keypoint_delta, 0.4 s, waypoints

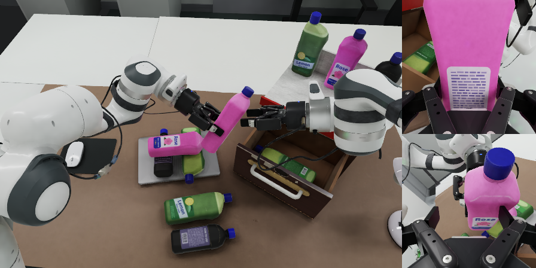R 112 587 497, -94 28 20, 32 51 80, 88. L 63 657 512, 80 32 -51, -31 -51 -80, 70. Camera 924, -1 80 60, 100 1 0

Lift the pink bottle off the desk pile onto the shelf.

R501519509499507509508503508 L504496501508491514503470481
